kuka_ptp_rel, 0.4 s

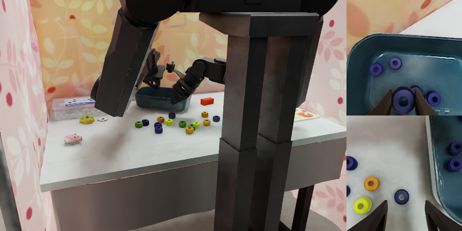R joints -26 24 54 -107 -32 -10 67, 388 -13 74, 41 43 -81, 74 -68 2, 46. L joints 38 -6 -37 75 28 -3 -68, 555 12 94, 46 -35 -82, -59 -81 1, 26. Camera -578 382 391, 87 -35 -34, -37 -93 1

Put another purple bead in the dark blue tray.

R: PTP_REL {A1 0.81, A2 -0.66, A3 0.49, A4 2.07, A5 1.10, A6 -0.15, A7 -2.41}
R: GRIP(46.9)
L: PTP_REL {A1 1.83, A2 0.77, A3 -0.94, A4 -4.90, A5 1.04, A6 -3.26, A7 1.29}
L: GRIP(11.5)
